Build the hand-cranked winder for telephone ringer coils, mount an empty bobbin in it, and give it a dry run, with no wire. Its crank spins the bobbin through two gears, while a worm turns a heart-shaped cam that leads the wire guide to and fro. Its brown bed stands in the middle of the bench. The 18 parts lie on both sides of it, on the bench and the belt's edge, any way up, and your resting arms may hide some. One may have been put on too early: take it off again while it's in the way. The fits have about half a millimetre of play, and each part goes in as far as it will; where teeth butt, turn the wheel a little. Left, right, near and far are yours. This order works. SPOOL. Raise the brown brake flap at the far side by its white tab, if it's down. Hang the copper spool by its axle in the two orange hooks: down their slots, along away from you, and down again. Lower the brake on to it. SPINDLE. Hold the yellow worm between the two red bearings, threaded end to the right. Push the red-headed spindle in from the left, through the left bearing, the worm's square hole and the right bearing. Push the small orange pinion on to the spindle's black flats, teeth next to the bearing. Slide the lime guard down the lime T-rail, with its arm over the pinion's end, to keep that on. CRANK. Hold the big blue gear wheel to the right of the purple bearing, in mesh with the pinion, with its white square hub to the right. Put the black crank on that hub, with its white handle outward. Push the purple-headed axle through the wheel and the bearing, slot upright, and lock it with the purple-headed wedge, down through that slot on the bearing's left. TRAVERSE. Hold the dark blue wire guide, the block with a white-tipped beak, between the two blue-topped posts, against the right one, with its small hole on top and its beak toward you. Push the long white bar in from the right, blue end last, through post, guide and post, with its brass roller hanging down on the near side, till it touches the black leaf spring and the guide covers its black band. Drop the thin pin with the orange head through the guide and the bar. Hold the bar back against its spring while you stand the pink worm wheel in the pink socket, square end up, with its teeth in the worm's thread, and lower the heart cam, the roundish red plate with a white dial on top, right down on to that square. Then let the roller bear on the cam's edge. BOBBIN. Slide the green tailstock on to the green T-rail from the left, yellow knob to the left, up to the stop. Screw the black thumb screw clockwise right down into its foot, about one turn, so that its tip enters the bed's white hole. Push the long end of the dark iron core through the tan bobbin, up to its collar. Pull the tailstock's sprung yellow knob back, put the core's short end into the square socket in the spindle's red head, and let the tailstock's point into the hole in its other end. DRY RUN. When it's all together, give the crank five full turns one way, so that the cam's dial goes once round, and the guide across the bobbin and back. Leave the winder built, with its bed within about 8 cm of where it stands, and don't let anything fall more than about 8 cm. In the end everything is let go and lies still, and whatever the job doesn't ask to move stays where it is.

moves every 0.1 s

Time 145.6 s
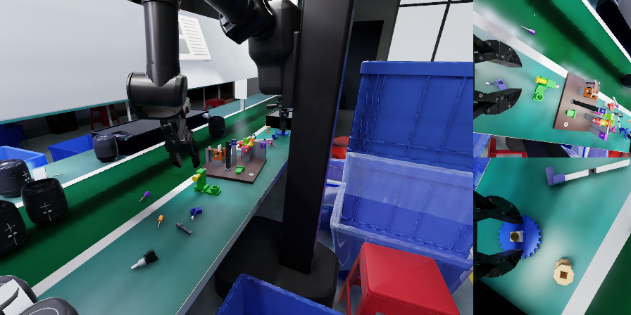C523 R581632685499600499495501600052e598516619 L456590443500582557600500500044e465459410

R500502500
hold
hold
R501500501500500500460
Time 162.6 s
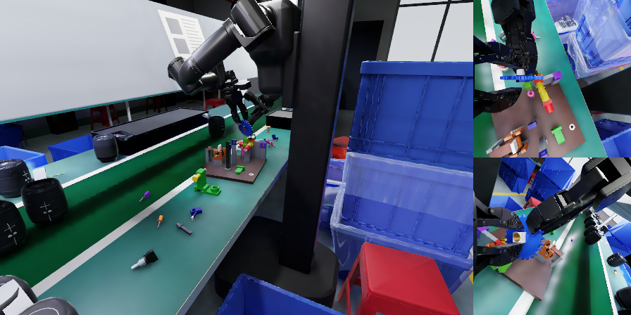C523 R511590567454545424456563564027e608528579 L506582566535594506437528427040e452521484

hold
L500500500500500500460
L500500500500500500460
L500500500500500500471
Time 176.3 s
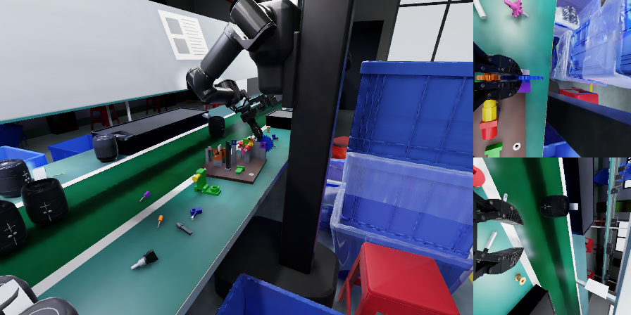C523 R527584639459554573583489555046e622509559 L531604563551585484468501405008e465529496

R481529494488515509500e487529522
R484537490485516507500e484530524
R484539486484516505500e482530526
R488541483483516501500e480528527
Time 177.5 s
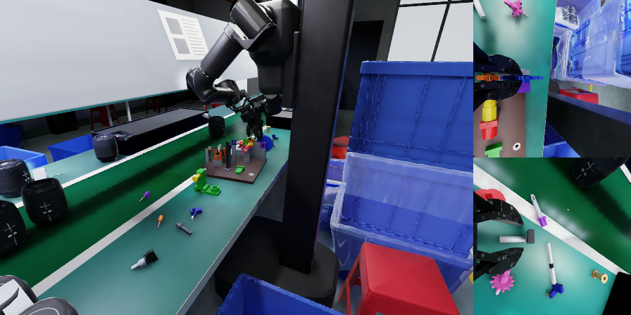C523 R524619622496587550600500508046e606531581 L531604563551585484468501405008e465529496

hold
hold
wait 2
R499499500500500500516
R499499500500500500516
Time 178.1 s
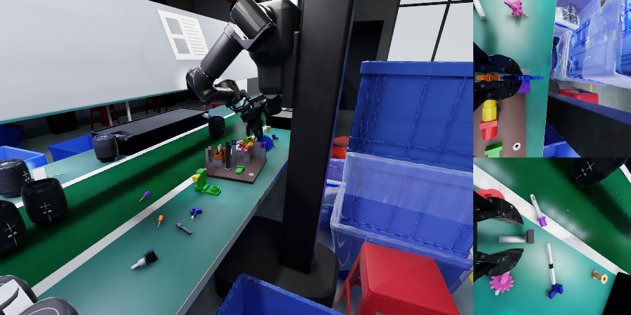C523 R523619622496587550600500508053e606531581 L531604563551585484468501405008e465529496

R500500500500500500512
R500500500500500500505
hold
hold
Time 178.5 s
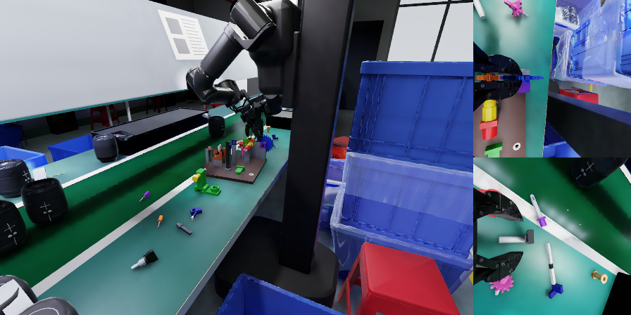C523 R523619622496587550600500508061e605531581 L531604563551585484468501405008e465529496

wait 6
R501505503
R502510507502499500500
R502516511
R501521512
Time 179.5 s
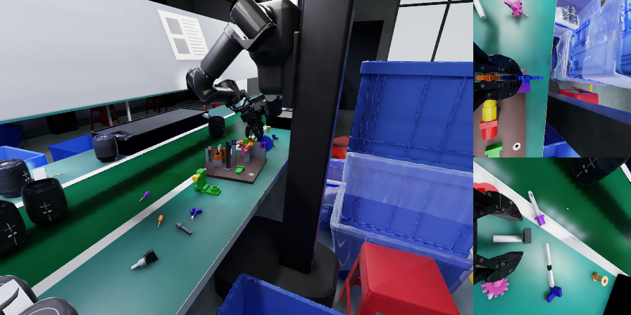C523 R524624625495586551600500509061e604531581 L531604563551585484468501405008e465529496

R500516510
R500511507
R500505504
R500502502
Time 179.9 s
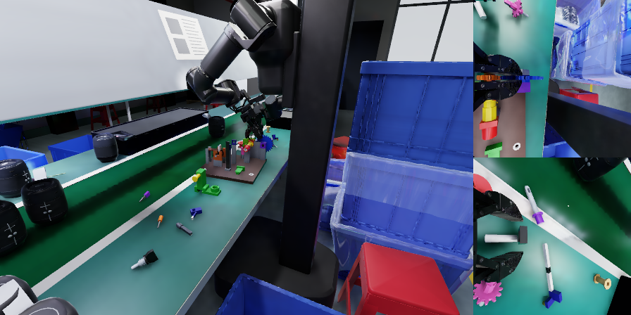C523 R524627627495586551600500509061e602533582 L531604563551585484468501405008e465529496

hold
hold
R500500500500501500460
R500500500500501500460
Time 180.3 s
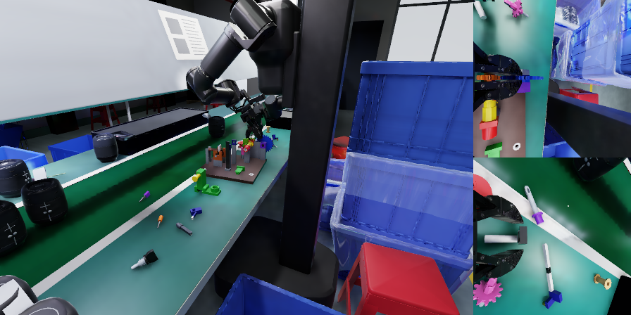C523 R523627627495586551600500509044e602533582 L531604563551585484468501405008e465529496

R500500500500500500460
R501500501500500500466
R501500500500500500469
R500500500500500500469
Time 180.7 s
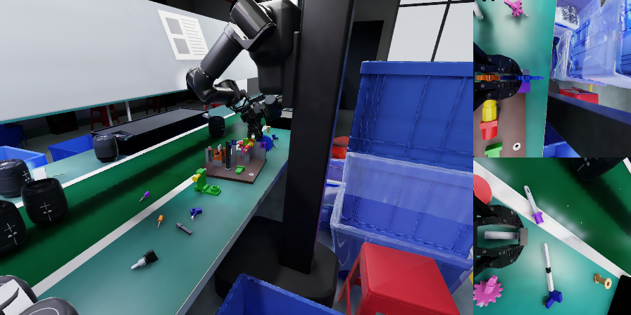C523 R523627628495586551600500509032e603533582 L531604563551585484468501405008e465529496

R500500500500500500469
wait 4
R500494499
R500487498
R501477495500498500490
R501470492501496500490
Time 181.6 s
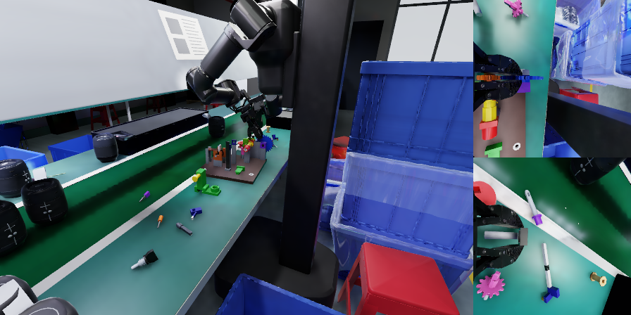C523 R524621626494586551599500510032e605530583 L531604563551585484468501405008e465529496

R502479488503488499490
R503490485505481499490
R507498479506474498490
R507500476507470498490
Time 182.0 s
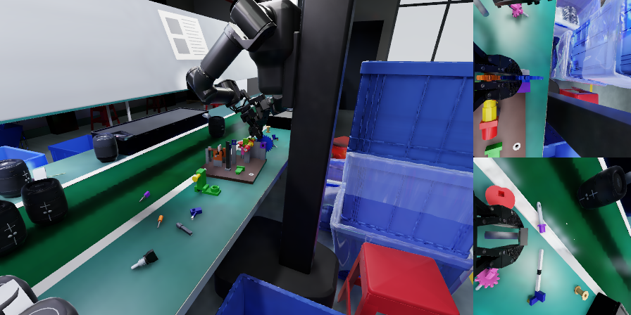C523 R524616621479581555592498539032e612522589 L531604563551585484468501405008e465529496

R509501474507469498490
R509501474507468497490
R510501474507468497490
R509502475507468498490
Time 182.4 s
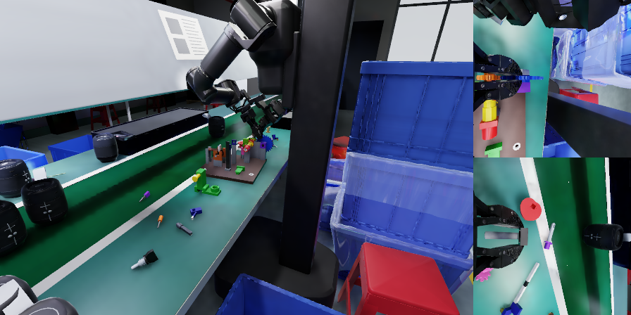C523 R526615611455575548564489576032e617511599 L531604563551585484468501405008e465529496

R510502475507469498490
R510502475508469497490
R509502475508468497490
R509502476508468498490
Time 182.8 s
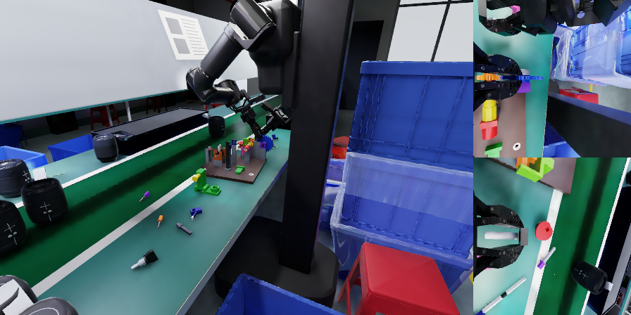C523 R528615601437571532523478595032e615504610 L531604563551585484468501405008e465529496

R509501477508468498490
R509501476507469498490
R508501477508469498490
R508501477508468498490
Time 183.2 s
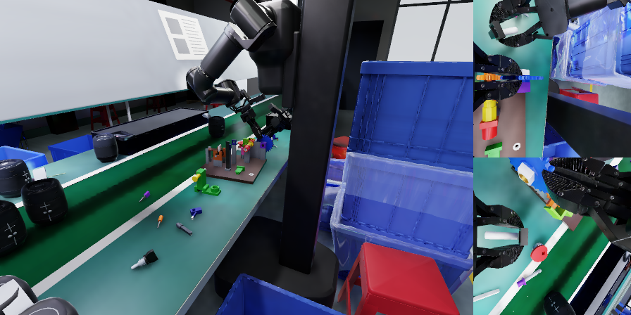C523 R531615591429570509478467592032e610499619 L531604563551585484468501405008e465529496

R507500478508468498490
R507500479508469499490
R506500477508469499490
R506500478508468499490
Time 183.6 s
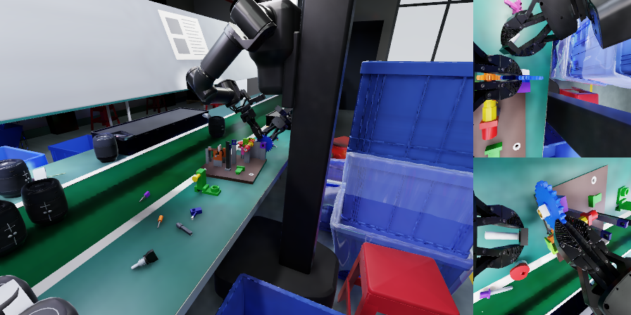C523 R534615581432572484439458567032e604495627 L531604563551585484468501405008e465529496

R504499480508471499490
R504499483508474499490
R503498484505479499490
R502499488504483500490
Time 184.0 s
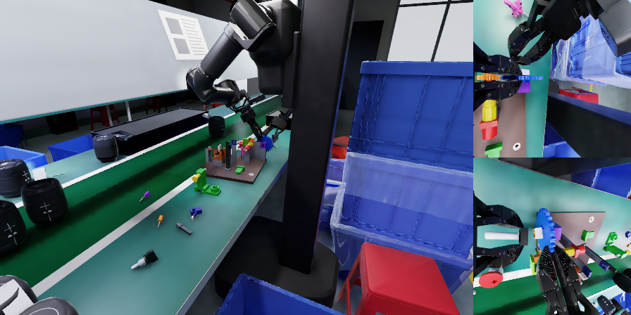C523 R537615573442575468419454537032e600493631 L531604563551585484468501405008e465529496

R501500493503489500490
R500500496502493500490
R499499498501497500490
hold
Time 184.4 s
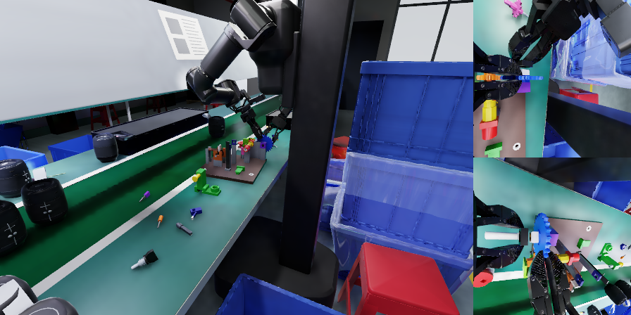C523 R537615572445576465417453529032e599493632 L531604563551585484468501405008e465529496

hold
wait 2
R500500500500498501490
R499500500500497503490
R497501498500497503490
